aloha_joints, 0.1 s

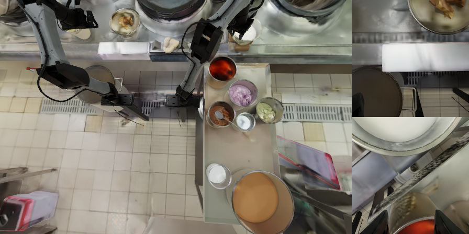R joints -38 116 121 -88 10 -2, 301 -483 213, -1 -21 -98, -59 -79 17, 44. L joints 13 77 98 -85 6 10, 272 256 317, 45 0 -89, 2 -100 2, 98. Camera -263 -228 870, 19 7 -98, 4 -100 -6
[0.234, 1.345, 1.705, -1.476, 0.106, 0.179, 1.00, -0.664, 2.028, 2.106, -1.528, 0.166, -0.043, 0.45]

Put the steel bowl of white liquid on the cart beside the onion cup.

[0.234, 1.345, 1.705, -1.476, 0.106, 0.179, 1.00, -0.524, 2.177, 2.341, -1.536, 0.243, -0.282, 0.45]
